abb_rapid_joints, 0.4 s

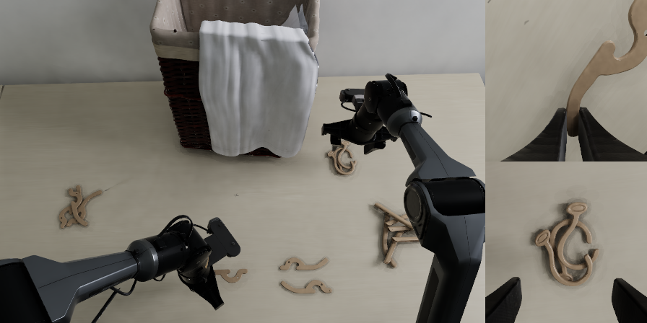R joints 5 126 -101 0 65 9, 458 -263 86, 7 1 -100, -10 -100 -1, 70. L joints -54 98 -47 -2 44 3, 158 82 57, -1 -4 -100, -81 -58 3, 9. Camera -2 3 855, 48 -1 -88, 0 -100 1
T_ROB_R: MoveAbsJ [4.5,126.2,-101.4,-0.3,64.8,9.3], vmax, fine, tool0;
T_ROB_R: g_MoveTo 70.1;
T_ROB_L: MoveAbsJ [-54.3,97.6,-47.4,-1.7,43.9,2.9], vmax, fine, tool0;
T_ROB_L: g_MoveTo 9.0;

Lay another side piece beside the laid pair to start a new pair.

T_ROB_R: g_MoveTo 70.0;
T_ROB_L: MoveAbsJ [-60.7,104.5,-51.1,-2.1,41.8,-3.8], vmax, fine, tool0;
T_ROB_L: g_MoveTo 0.0;
